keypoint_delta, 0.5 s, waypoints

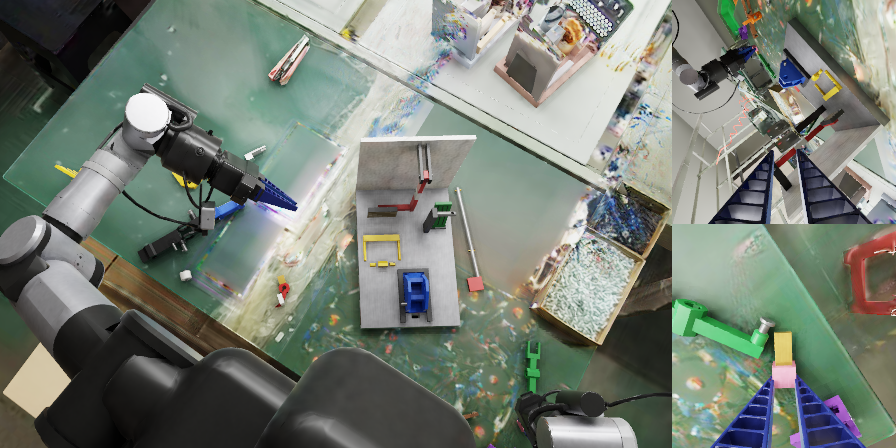R 367 1111 -84, 8 100 4, 39 0 -92, 22. L -80 915 300, 82 43 -39, -13 79 60, 24. Camera 1130, 0 96 28, 100 0 0

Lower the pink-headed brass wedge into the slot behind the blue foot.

R495468503509500478491499518 L519502487503493491488491475
